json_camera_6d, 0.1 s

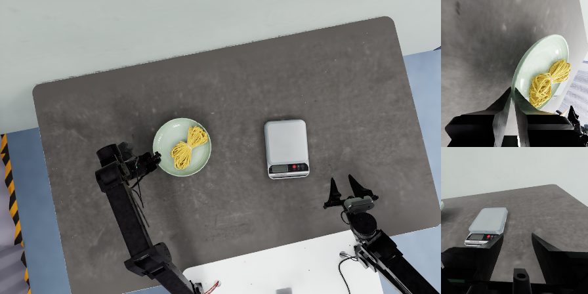R 392 108 1047, -17 -83 53, 98 -12 12, 57. L -212 47 1092, 49 -21 85, 73 -43 -53, 6. Camera 1171, 0 -5 -100
{"right": {"position": [0.392, 0.108, 1.047], "rotation": [0.039, -0.541, -0.840, 0.985, -0.121, 0.124], "gripper": 0.057}, "left": {"position": [-0.212, 0.047, 1.092], "rotation": [-0.473, -0.879, 0.058, 0.734, -0.430, -0.525], "gripper": 0.006}}

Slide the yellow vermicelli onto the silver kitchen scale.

{"right": {"position": [0.341, 0.087, 1.031], "rotation": [0.171, -0.675, -0.717, 0.972, -0.004, 0.235], "gripper": 0.056}, "left": {"position": [-0.164, 0.054, 1.068], "rotation": [-0.517, -0.854, 0.060, 0.705, -0.465, -0.535], "gripper": 0.000}}
